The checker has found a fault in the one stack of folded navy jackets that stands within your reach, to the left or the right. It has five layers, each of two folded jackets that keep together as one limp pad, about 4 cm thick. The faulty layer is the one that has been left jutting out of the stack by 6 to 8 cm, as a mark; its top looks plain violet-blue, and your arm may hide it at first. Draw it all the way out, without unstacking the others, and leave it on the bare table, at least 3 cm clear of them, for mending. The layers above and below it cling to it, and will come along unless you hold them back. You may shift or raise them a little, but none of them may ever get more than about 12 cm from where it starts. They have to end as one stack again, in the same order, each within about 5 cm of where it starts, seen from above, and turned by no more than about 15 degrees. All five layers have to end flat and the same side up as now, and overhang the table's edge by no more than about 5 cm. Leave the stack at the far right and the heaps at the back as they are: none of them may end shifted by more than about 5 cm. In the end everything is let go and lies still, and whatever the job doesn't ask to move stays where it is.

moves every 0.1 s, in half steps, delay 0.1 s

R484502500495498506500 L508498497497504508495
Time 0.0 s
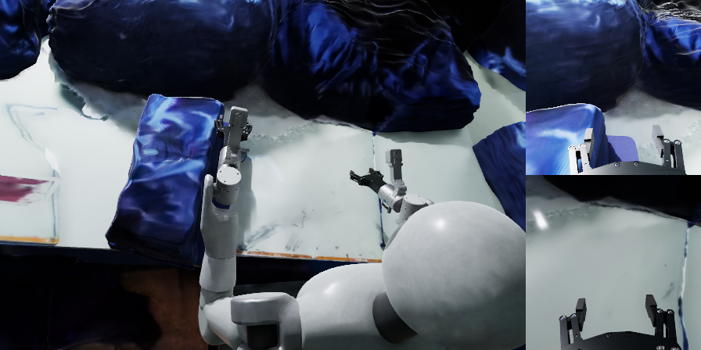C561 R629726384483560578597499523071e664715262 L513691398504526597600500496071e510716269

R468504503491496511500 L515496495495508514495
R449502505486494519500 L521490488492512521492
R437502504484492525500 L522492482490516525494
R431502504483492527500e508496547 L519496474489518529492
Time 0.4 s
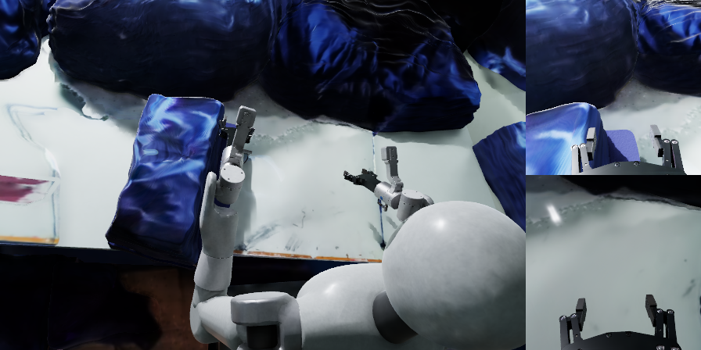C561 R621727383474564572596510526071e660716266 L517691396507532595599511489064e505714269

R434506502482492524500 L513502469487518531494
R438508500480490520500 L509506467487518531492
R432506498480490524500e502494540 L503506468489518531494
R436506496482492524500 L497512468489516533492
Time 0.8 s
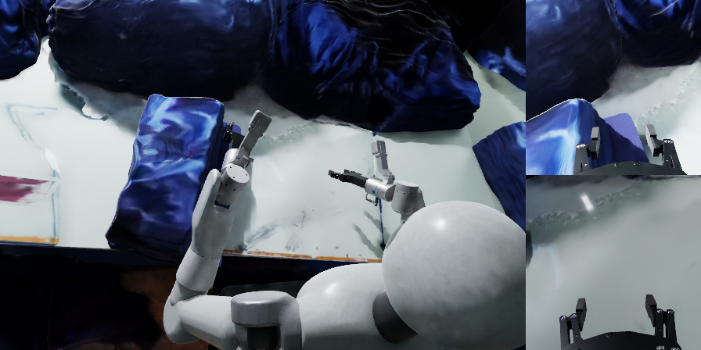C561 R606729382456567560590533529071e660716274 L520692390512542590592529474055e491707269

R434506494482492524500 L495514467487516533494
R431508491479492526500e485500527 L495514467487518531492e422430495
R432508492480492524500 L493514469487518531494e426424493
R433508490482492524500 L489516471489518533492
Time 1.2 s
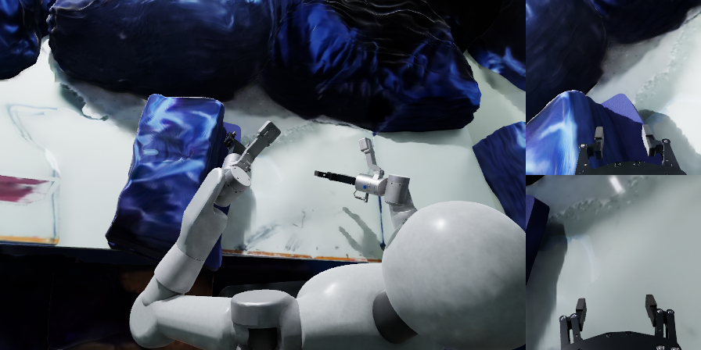C561 R593731380441565547580553528071e658716280 L519696383512554584580544460046e476696268

R427506487481490526500e494496524 L491516469487518533494
R427508485479490526500e507492527 L489516471487518531492
R437512488480492522500 L487514473489518531494
R435510486480492524500 L487516473489518531491
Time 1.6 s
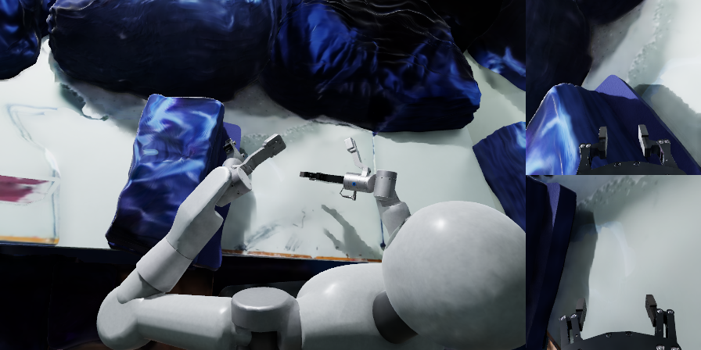C561 R578732377426559533567570524071e656715284 L517700377510564576563556445037e466682267

R429508483479490528500e498492526 L487518473487518531494
R429508483479490526500e507490531 L486518475487518531492
R439514486480490522500 L486516475489518531494
R435508486480490524500 L488518475489518531492
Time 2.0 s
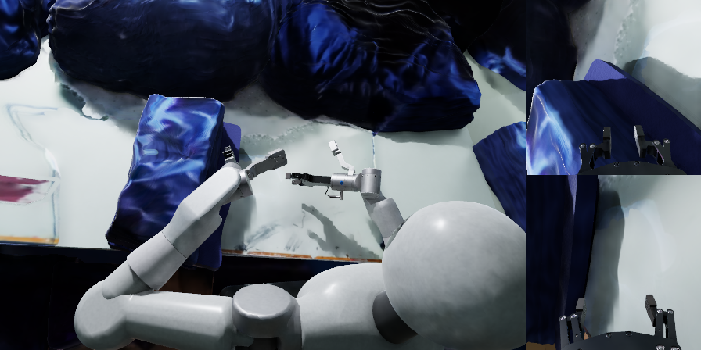C561 R564734373414547520551585516071e654714289 L515705371504572569542561433028e461670268

R431506485479492526500 L486520475487518531494
R427504485479492526500e491488535 L486520477487518531492
R429508483479490526500e494484542 L486518479487516529494
R437514488484492517500 L488520479487516527491
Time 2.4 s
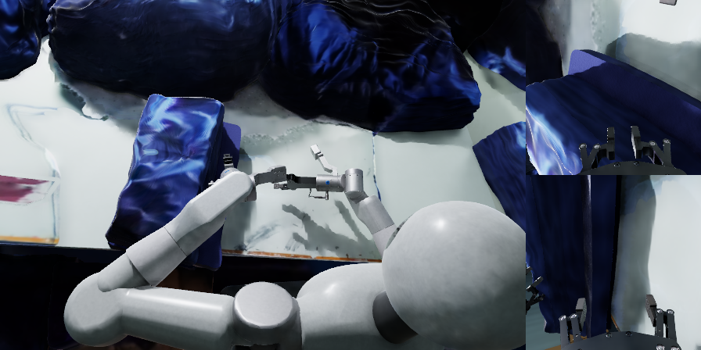C561 R549735369405531508532595505071e649714293 L512710366496579561519561423019e460664270

R436510492489496511500 L490518483490516523494
R443500491493496509500e485490527 L493514487492512519500
R454500494e498486526 L495510491495508516500
R468506497 L499508494497508510500
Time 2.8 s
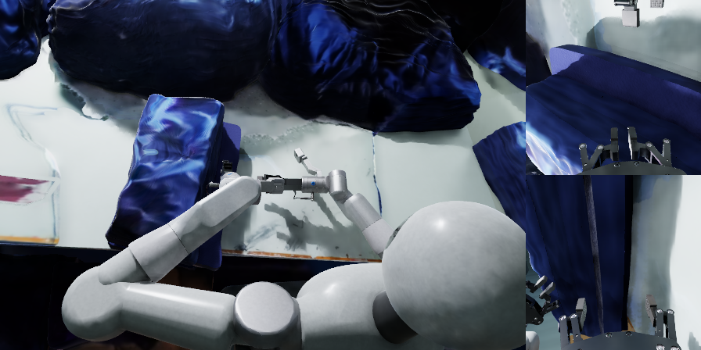C561 R538736367403524502524597499071e645712298 L509713362488582556502557418012e459661272

R470502497 L499506494497506508500
R472500497 L496504496497504508500e499482508
R478498498e504490518 L498504498497504506500e499482508
R482498498e510488519 L496500500499504506500
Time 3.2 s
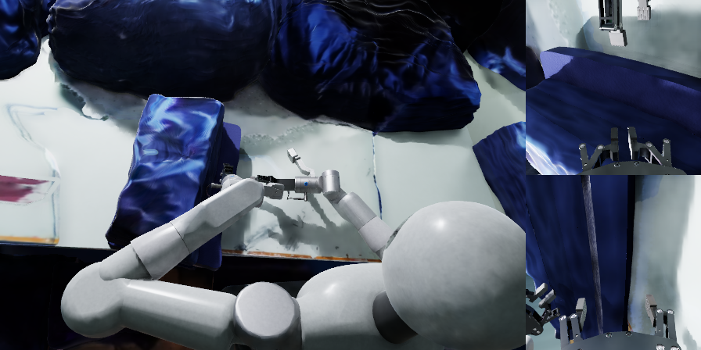C561 R532737366403524502524597499071e643711301 L509715361486583554495554416012e460660273

R490504501 L496500500
R490502503 L496502498498502504500
R486500501 L496502498497502506500
R486500499
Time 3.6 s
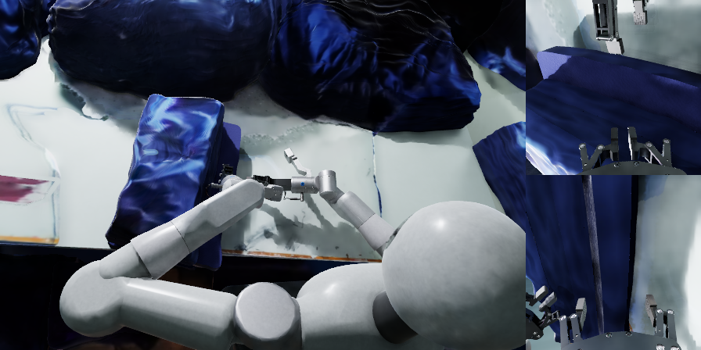C561 R529737366403524502524597499071e644709303 L508716360484583554492553416012e459659273

R492500499e505494511
Re509494509 Le500488502
R504502504 Le500488502
R502500504 L498498502
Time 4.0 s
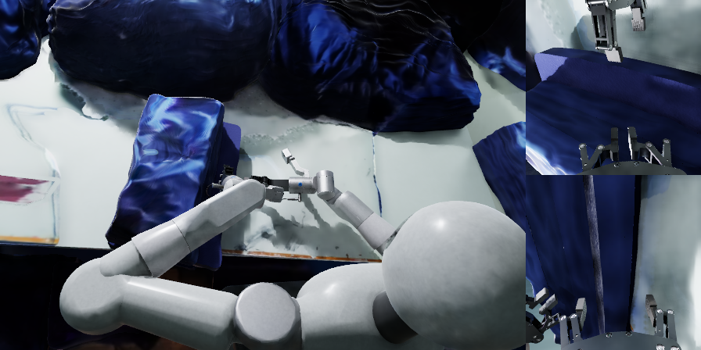C561 R528737365403524502524597499071e644709304 L509716360484583553491553415012e460658274

hold
hold
hold
hold
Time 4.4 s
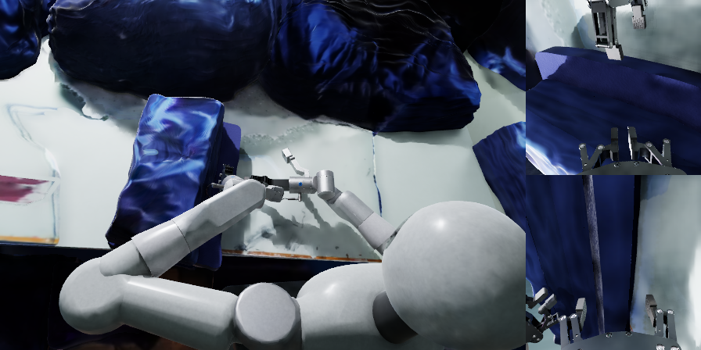C561 R528737366403524502524597499071e644709304 L508716360484583554491553416012e460657274

hold
hold
hold
R474510504 L496506498
R445520507 L494512497
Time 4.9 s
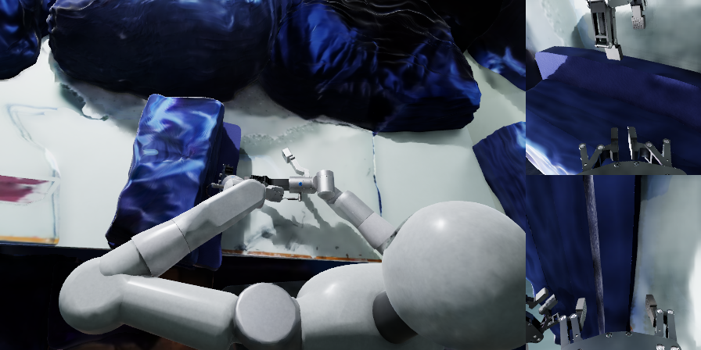C561 R527738366403524503524597499071e642708305 L508716360483583554491553416012e459657274

R425514503 L493524493
R424504501 L493528489
R438498498 L493526489
R448496499 L495524491
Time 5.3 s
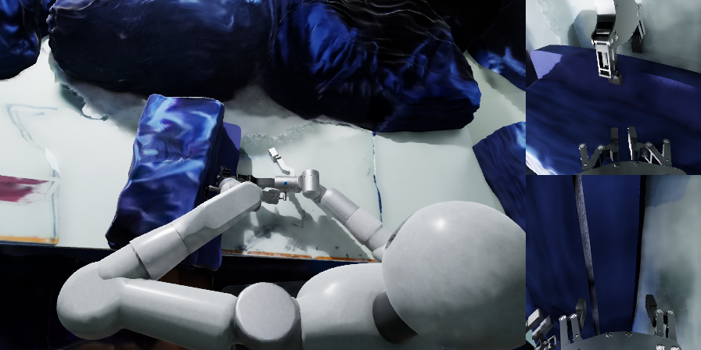C561 R515741367403524503524597499071e632706308 L507719360483582554491554416012e459658272

R456498500e470478521 L495524493
R460496498e474478522 L495524493
R472498499 L495518493
R476496502 L497514494
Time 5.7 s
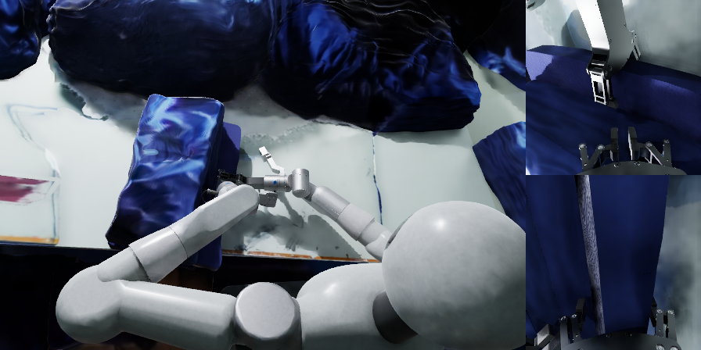C561 R507741367403524503524597499071e626702311 L506723359483582554491554416012e459658271

R478498500 L496512496
R478498496 L498512498
R479498492 L498512498
R483498492e495488512 L500510498
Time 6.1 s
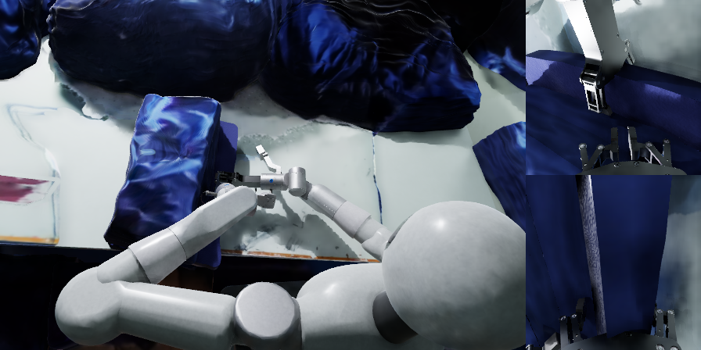C561 R504741368403524503524597499071e623700313 L505725359483582554491554416012e459659270

R481498490e495486514 L500508496
R483502492 L500508498
R484500495 L502508498
R489500493500498500460 L502506498
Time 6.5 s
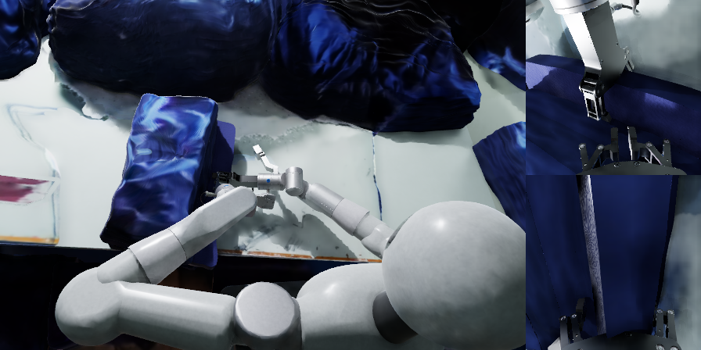C561 R502741368403524503524597499071e622698315 L505726358483582554491553416012e459659270

R493500491500498500460 L502504498
R493500491500498500460
R493500491500498498460
R493500491500498498460
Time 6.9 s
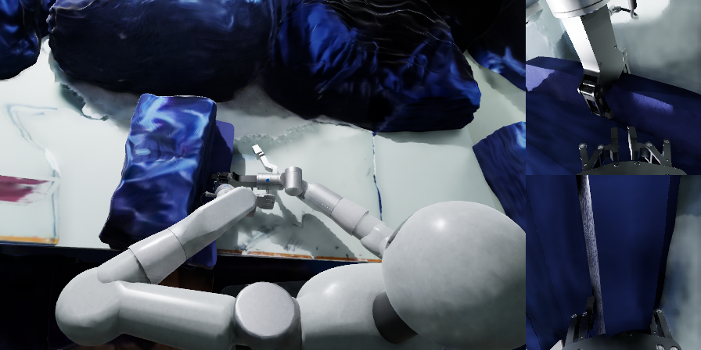C561 R501741368403524503524597499050e621698315 L505726358483583554491553416012e459659270

R495500491500498500460
R495500491
R495500491
R495500491
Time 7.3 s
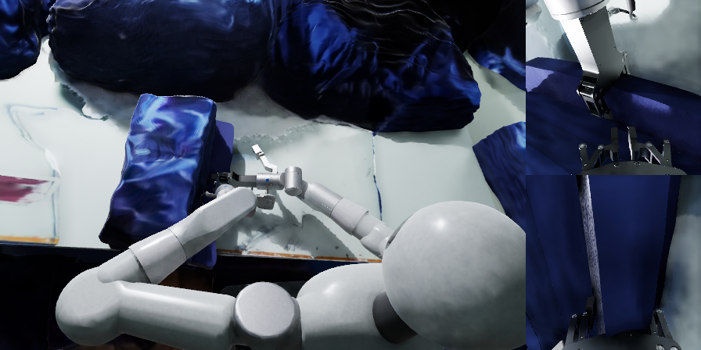C561 R501741368403524503524597499050e621698315 L505726358483583554491553416012e459659270

R495500491
R495500493
R495500493
R495500491
R497500492
R497500492
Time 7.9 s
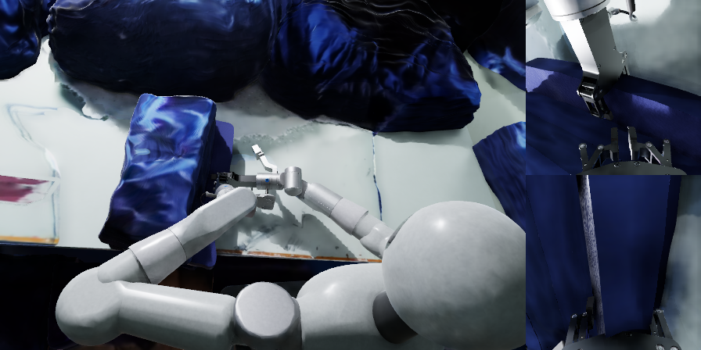C561 R501741368403524503524597499050e621698315 L505726358483583554491553416012e459659270

R497500494
R497500494
R497500494
R497500494
R511500493 L504506500
R525500492 L506510501
R553502495 L524514500
